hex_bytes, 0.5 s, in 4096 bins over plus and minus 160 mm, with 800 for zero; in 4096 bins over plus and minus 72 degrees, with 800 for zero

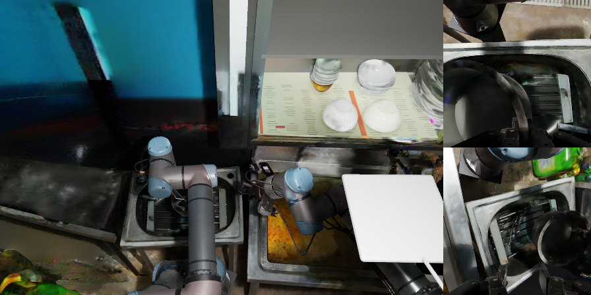R 62 1063 574, -48 83 30, -82 -54 18, 44. L -224 1157 641, 0 100 0, -100 0 2, 11. Camera 1340, -2 80 60, 100 2 0

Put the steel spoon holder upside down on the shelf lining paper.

7FB7FA7F77FC7F87FE7E87885E97C37F27C196FFFB
